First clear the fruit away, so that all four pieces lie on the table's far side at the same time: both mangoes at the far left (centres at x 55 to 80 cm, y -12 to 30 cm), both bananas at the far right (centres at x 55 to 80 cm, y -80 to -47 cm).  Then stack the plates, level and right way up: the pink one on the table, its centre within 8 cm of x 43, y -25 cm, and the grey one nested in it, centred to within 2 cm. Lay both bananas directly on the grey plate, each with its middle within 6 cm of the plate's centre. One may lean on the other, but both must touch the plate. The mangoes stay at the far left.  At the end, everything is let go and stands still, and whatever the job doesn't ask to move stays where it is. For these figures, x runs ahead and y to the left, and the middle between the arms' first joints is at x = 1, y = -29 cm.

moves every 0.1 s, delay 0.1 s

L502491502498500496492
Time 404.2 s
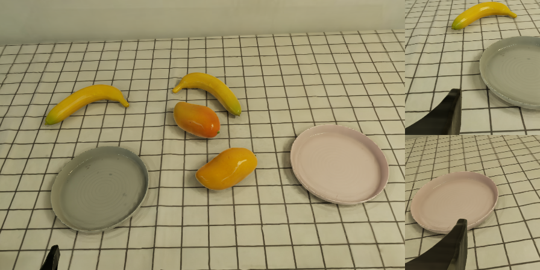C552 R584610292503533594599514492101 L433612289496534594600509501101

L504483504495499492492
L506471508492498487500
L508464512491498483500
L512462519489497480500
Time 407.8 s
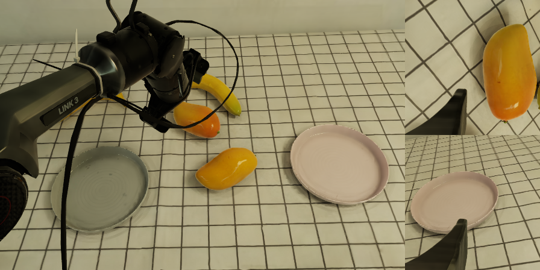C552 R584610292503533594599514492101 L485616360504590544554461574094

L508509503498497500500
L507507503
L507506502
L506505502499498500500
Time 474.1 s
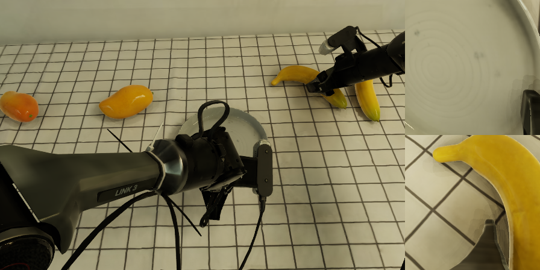C552 R562643401457575550577502564063 L501640330503591541493541409004

R496500502 L499502500500500500516
R496500502 L499502500500500500516
R496500502 L499499499499500500510
R496500502 L498496498
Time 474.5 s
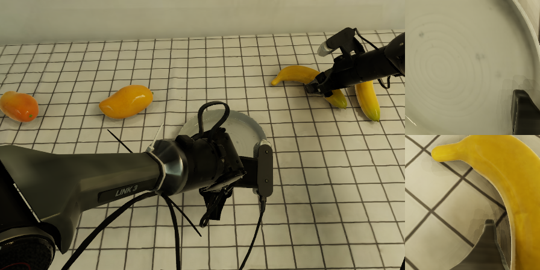C552 R562643401457575551577501564063 L502640330504591541492541409018

R496500501501499500460 L498491498
R497500500501499500460 L498487497
R499500500500500500460 L498483497
R500500500500500500465 L499480496
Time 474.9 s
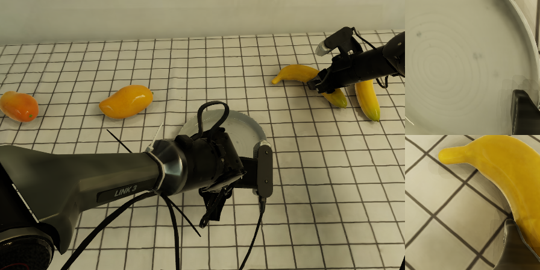C552 R561642402457574551577500564035 L501639329503591540492540409018

R500494499500500500466 L500479496
R501486498500500500466 L501478496
R502478497 L501479496
R502471496 L501481497
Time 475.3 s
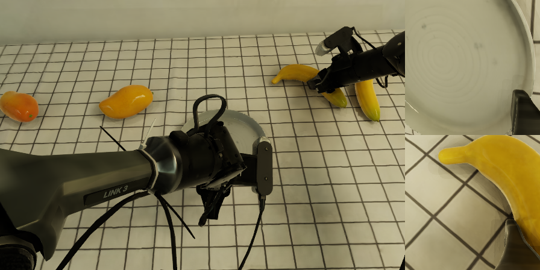C552 R561641402457574551577500564035 L501635328503592540492540409018

R503470496 L501484497
R503478497 L501487498
R504481497 L501488499
R505482497 L502488499
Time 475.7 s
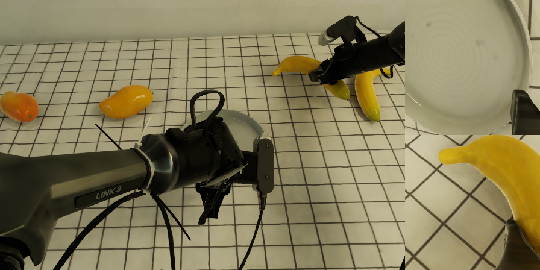C552 R560635401456574551576501565034 L500633328503592540492540409018

R506482497 L502488499
R506482498 L502488498
R507482498 L501489498
R507482498 L501489499
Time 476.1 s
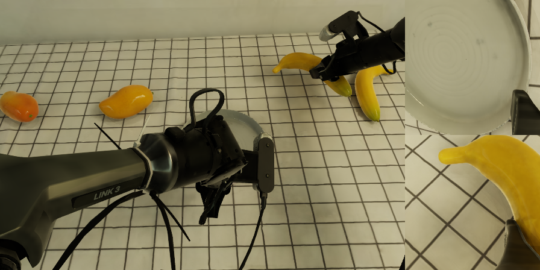C552 R560632400456574551576501565034 L501632327503592540492540409018

R507483498 L501489499
R507485498 L501490499
R506488498 L501490499
R506490499 L502490499
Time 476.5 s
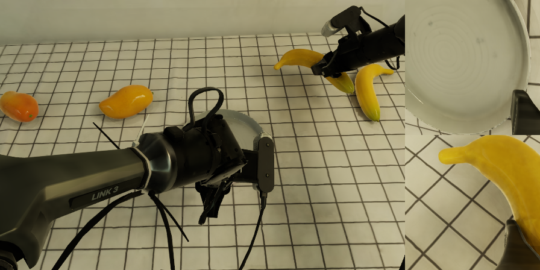C552 R561629400456574551576501565034 L500632327502592540492540409018

R506492499 L502490499
R506492499 L501493499
R506492499 L501496500
R505493499
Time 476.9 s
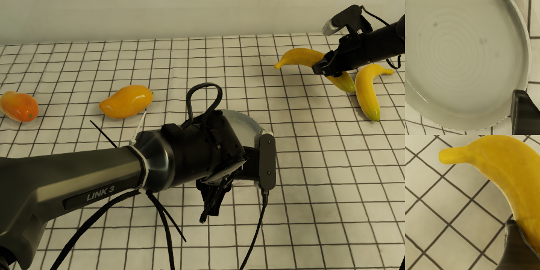C552 R561629400456574551576501565034 L501629327503591540493540409018

R503495500
R501498500
hold
hold
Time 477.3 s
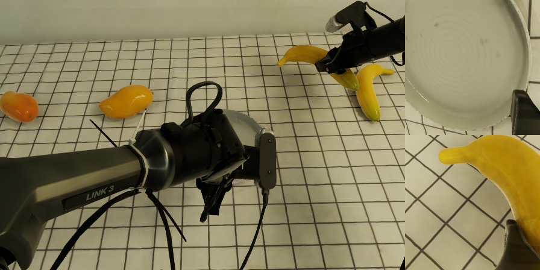C552 R562627400457574551576500564034 L501629327503591540493540409018

hold
R492500498499501500490 L495496501500499500540
R484501495498502501490 L491492501500498500540
R472501491496502501490 L485488502500496500540
R464503489496502502490 L480486503500495501540
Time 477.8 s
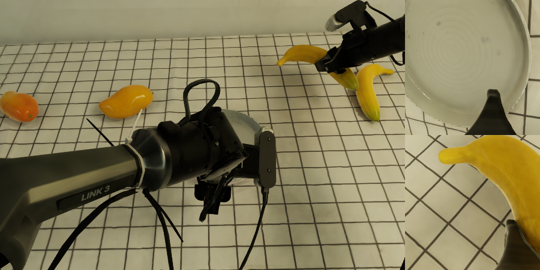C552 R561627399457575551578501563034 L501627327504591541493541409059

R458504486496503502490 L475487503500494501535
R458505484496503502490 L472487502500494501517
R459504482496503501490 L470489501499493501500
R462504481496504501490 L469491500499493501500
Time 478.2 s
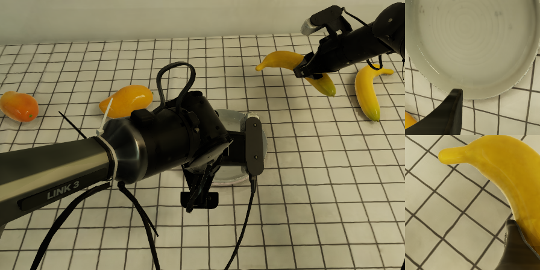C552 R546627393457577547579507561034 L493620328501591542499542409099

R463503480497504501490 L468493499498493501500
R463503478497503501490 L467494498498492501500
R464503477497503501490 L467496497498492501500
R465504475497503501490 L467497496499492501500
